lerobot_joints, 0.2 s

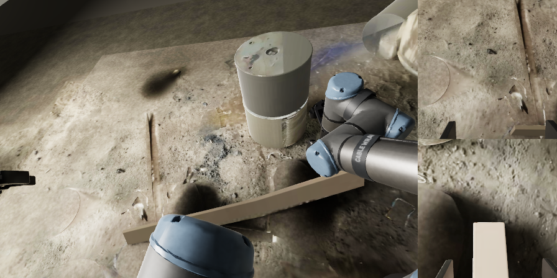R joints -69 -87 -129 -53 89 23, 418 -294 102, 1 -2 -100, -3 -100 2, 88. L joints -24 -64 -102 -90 65 64, 369 525 442, 47 2 -88, -1 -100 -3, 88. Camera -2 0 848, 65 9 -76, -15 -96 -24
{"right_j1.pos": -68.9, "right_j2.pos": -87.1, "right_j3.pos": -129.4, "right_j4.pos": -53.5, "right_j5.pos": 88.9, "right_j6.pos": 22.6, "right_grip.pos": 100, "left_j1.pos": -24.0, "left_j2.pos": -64.3, "left_j3.pos": -102.1, "left_j4.pos": -90.1, "left_j5.pos": 65.1, "left_j6.pos": 63.7, "left_grip.pos": 100}

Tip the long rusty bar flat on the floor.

{"right_j1.pos": -68.7, "right_j2.pos": -87.7, "right_j3.pos": -129.7, "right_j4.pos": -53.2, "right_j5.pos": 88.9, "right_j6.pos": 22.7, "right_grip.pos": 100, "left_j1.pos": -24.0, "left_j2.pos": -64.3, "left_j3.pos": -102.1, "left_j4.pos": -90.1, "left_j5.pos": 65.1, "left_j6.pos": 63.7, "left_grip.pos": 100}
